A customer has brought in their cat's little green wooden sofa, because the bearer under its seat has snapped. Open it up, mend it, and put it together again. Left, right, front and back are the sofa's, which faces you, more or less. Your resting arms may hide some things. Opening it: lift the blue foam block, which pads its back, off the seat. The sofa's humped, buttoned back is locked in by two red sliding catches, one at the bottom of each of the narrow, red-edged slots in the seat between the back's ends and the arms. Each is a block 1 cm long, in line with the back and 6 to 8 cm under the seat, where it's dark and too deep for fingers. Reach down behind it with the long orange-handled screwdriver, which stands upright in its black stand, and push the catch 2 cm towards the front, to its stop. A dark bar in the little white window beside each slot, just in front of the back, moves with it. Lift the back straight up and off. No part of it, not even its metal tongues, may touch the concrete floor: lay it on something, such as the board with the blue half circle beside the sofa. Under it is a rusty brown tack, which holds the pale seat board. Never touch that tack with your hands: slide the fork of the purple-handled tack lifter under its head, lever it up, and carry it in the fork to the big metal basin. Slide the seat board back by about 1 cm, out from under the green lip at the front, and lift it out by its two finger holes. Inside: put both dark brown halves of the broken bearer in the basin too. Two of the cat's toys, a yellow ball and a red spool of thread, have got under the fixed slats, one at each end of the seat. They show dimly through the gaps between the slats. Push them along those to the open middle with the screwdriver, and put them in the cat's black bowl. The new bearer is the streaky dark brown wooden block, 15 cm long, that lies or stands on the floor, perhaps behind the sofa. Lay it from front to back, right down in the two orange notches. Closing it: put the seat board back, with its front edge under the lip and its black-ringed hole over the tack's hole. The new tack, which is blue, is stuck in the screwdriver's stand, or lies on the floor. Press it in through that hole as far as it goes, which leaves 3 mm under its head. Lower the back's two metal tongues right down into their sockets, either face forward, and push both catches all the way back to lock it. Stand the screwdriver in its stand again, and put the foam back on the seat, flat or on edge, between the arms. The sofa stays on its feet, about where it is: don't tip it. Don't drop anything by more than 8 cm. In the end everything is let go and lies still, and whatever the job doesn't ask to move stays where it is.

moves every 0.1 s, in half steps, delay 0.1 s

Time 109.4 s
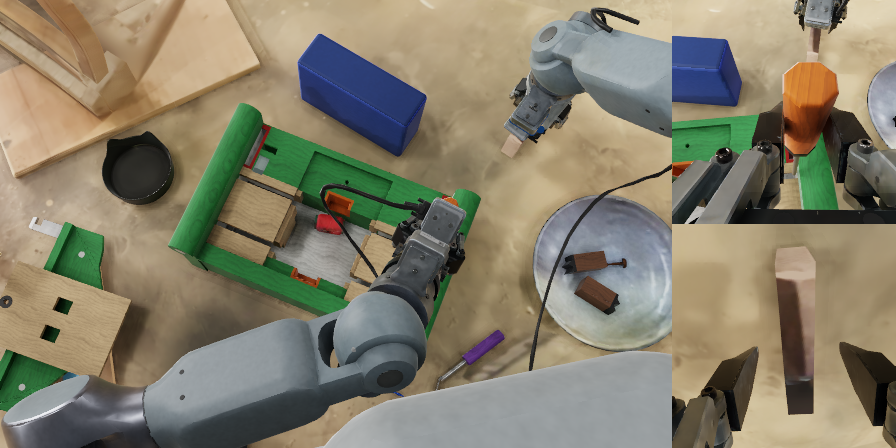C574 R585784381513598517421500561056e603645313 L535728322537564567588499452022e422694244

hold
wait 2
L498510500502498500490
L500522498502498498490
L501530494e486484520
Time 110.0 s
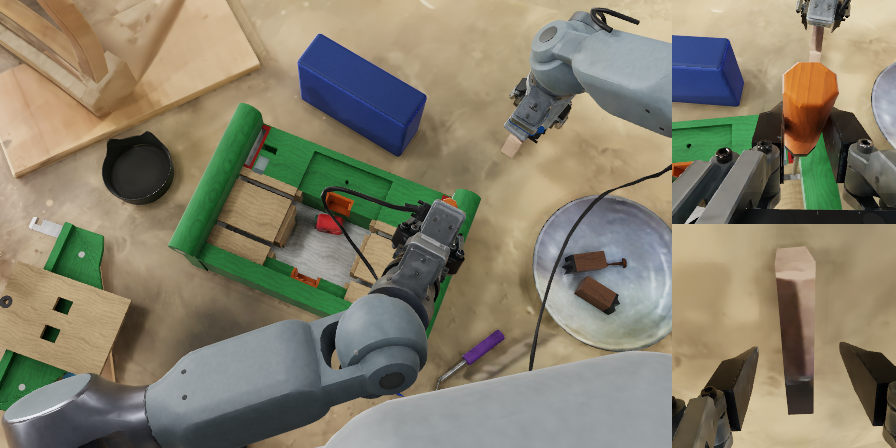C574 R585784381513598517421500561056e603645313 L535729323536563568588500453022e422693245

L497526495e485480530
L497516504
L499516504
L500510502
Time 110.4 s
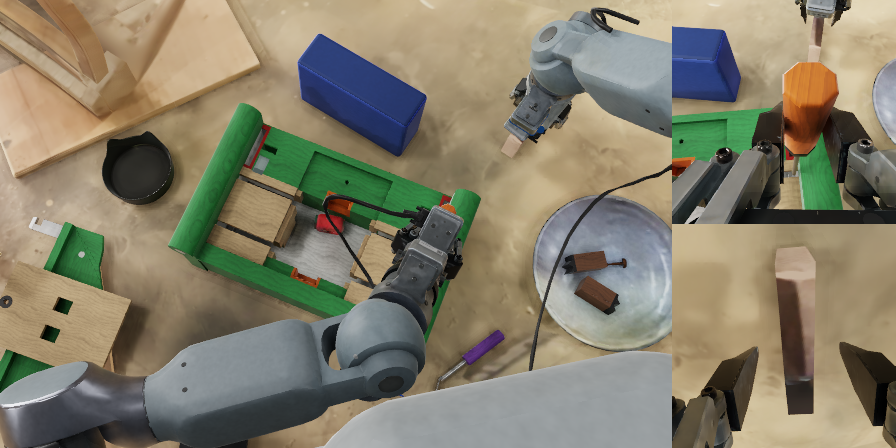C574 R585784381513598517421500561056e603645313 L535734322536564568588500453022e421691248

Le496492513
Le496492513
hold
hold
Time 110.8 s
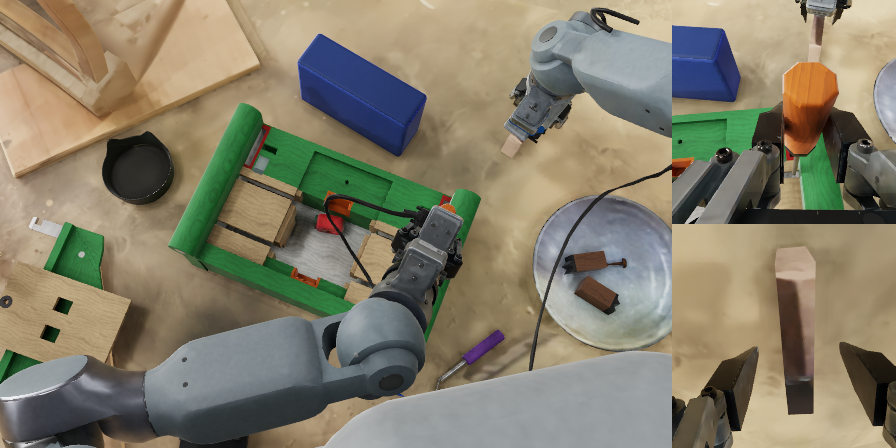C574 R585784381513598517421500561056e603645313 L536734323536564568588500453022e420690250

hold
L500524500
L500546498
L496566497
L497572495
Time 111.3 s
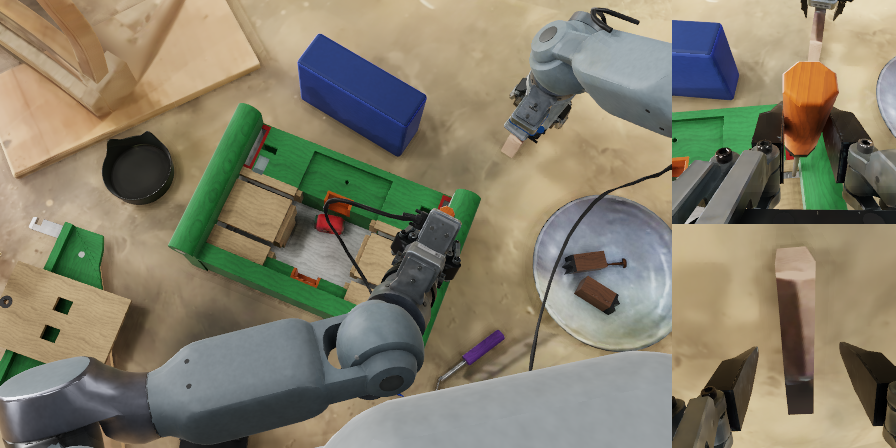C574 R585784381513598517421500561056e603645313 L536740323537563568588500453022e420690249

L497564495
L497552495
L487526504
L474510510
